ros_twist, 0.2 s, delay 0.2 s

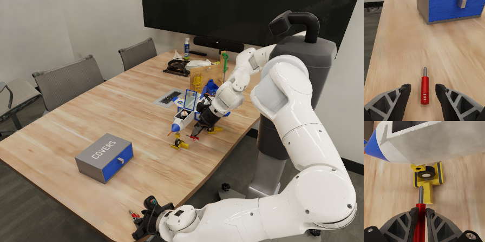R 319 55 84, 50 28 -82, -6 -93 -35, 11. L 287 488 48, 80 -19 -58, -23 -97 0, 30. Camera -65 823 744, 42 -71 -56, -86 -51 0

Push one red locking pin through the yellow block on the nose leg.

right_twist: {linear: {x: 0.022, y: 0.008, z: -0.015}, angular: {x: -0.06, y: -0.09, z: 0.06}}
right_gripper: {position: 0.000}
left_twist: {linear: {x: 0.000, y: 0.000, z: 0.000}, angular: {x: 0.00, y: 0.00, z: 0.00}}
left_gripper: {position: 0.031}
